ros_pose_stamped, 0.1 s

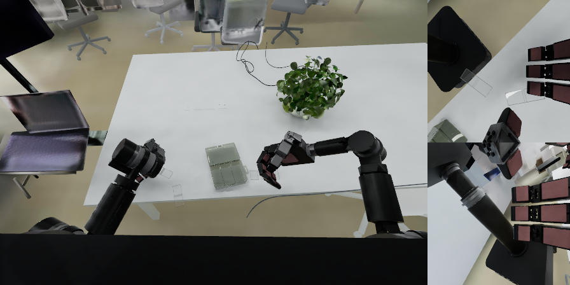R 439 -172 258, -6 99 13, -25 11 -96, 30, tips -24 93 159, -36 120 149, -40 142 127, -37 163 103. L 543 289 111, 71 -37 -60, 23 -68 69, 62, tips -25 -97 158, -21 -161 173, -27 -183 149, -27 -202 121. Base. Camera 110 -2 933, 57 3 -82, 2 -100 -2
right_pose: {position: {x: 0.4387, y: -0.1725, z: 0.2584}, orientation: {x: -0.658, y: 0.060, z: 0.115, w: 0.742}}
right_gripper: {position: 0.0305}
right_thumb: {thumb_x: -0.0236, thumb_y: 0.0928, thumb_z: 0.1589}
right_index: {index_x: -0.0357, index_y: 0.1200, index_z: 0.1492}
right_middle: {middle_x: -0.0403, middle_y: 0.1423, middle_z: 0.1271}
right_ring: {ring_x: -0.0370, ring_y: 0.1629, ring_z: 0.1027}
left_pose: {position: {x: 0.5425, y: 0.2890, z: 0.1108}, orientation: {x: 0.859, y: 0.249, z: 0.322, w: 0.309}}
left_gripper: {position: 0.0622}
left_thumb: {thumb_x: -0.0253, thumb_y: -0.0972, thumb_z: 0.1584}
left_index: {index_x: -0.0213, index_y: -0.1610, index_z: 0.1728}
left_middle: {middle_x: -0.0275, middle_y: -0.1831, middle_z: 0.1485}
left_ring: {ring_x: -0.0268, ring_y: -0.2019, ring_z: 0.1207}
base: {forward: 0.0000, left: 0.0000, turn_left: 0.000}

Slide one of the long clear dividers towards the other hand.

right_pose: {position: {x: 0.4388, y: -0.1726, z: 0.2585}, orientation: {x: -0.658, y: 0.061, z: 0.114, w: 0.742}}
right_gripper: {position: 0.0299}
right_thumb: {thumb_x: -0.0244, thumb_y: 0.0924, thumb_z: 0.1593}
right_index: {index_x: -0.0358, index_y: 0.1198, index_z: 0.1491}
right_middle: {middle_x: -0.0404, middle_y: 0.1420, middle_z: 0.1268}
right_ring: {ring_x: -0.0372, ring_y: 0.1622, ring_z: 0.1021}
left_pose: {position: {x: 0.5425, y: 0.2890, z: 0.1107}, orientation: {x: 0.859, y: 0.249, z: 0.322, w: 0.309}}
left_gripper: {position: 0.0620}
left_thumb: {thumb_x: -0.0255, thumb_y: -0.0971, thumb_z: 0.1586}
left_index: {index_x: -0.0217, index_y: -0.1605, index_z: 0.1724}
left_middle: {middle_x: -0.0277, middle_y: -0.1827, middle_z: 0.1483}
left_ring: {ring_x: -0.0264, ring_y: -0.2024, ring_z: 0.1210}
base: {forward: 0.0104, left: -0.0007, turn_left: 0.000}
